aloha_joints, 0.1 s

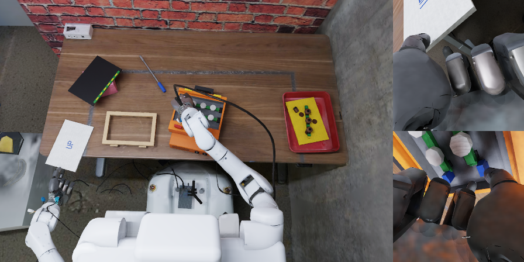R joints -34 -15 -45 -110 -83 -16 62, 521 50 106, 4 1 -100, -98 -17 -4, 19, tips -17 -142 245, -15 -169 245, -3 -137 150, 18 -140 143, 34 -152 127. L joints 101 14 -50 -104 -88 48 30, 257 599 2, 100 -6 -7, -8 -3 -100, 24, tips -44 149 236, -44 181 236, -19 146 142, 0 150 132, 19 159 122. Camera 29 -29 1306, 32 0 -95, 3 -100 1
[1.763, 0.246, -0.874, -1.812, -1.534, 0.835, 0.526, 0.26, -0.044, 0.149, 0.236, -0.044, 0.181, 0.236, -0.019, 0.146, 0.142, 0.000, 0.150, 0.132, 0.019, 0.159, 0.122, -0.600, -0.259, -0.791, -1.928, -1.445, -0.278, 1.081, 0.20, -0.017, -0.142, 0.245, -0.015, -0.169, 0.245, -0.003, -0.137, 0.150, 0.018, -0.140, 0.143, 0.034, -0.152, 0.127]

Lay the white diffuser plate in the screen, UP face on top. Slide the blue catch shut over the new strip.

[1.727, 0.260, -0.859, -1.805, -1.534, 0.831, 0.556, 0.27, -0.044, 0.149, 0.236, -0.044, 0.181, 0.236, -0.019, 0.146, 0.142, 0.000, 0.150, 0.132, 0.019, 0.159, 0.122, -0.603, -0.270, -0.805, -1.915, -1.439, -0.290, 1.059, 0.20, -0.017, -0.142, 0.245, -0.015, -0.169, 0.245, -0.003, -0.137, 0.150, 0.018, -0.140, 0.143, 0.034, -0.152, 0.127]
